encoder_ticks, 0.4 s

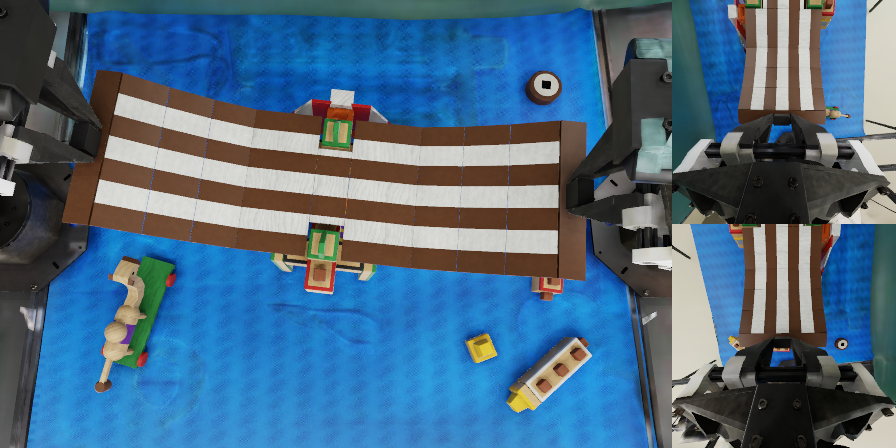R joints 9 -36 30 -5 76 15, -19 -226 260, 4 37 -93, 99 -10 0, 25. L joints 15 -42 32 -8 79 21, 30 251 264, -4 -38 -92, -99 10 -1, 25. Camera -138 9 678, 20 0 -98, 1 -100 0
2154,1634,2389,1987,2908,2217,25,2221,1572,2410,1956,2945,2288,25

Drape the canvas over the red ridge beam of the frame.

2158,1628,2509,1984,2796,2236,0,2225,1554,2540,1951,2841,2305,0
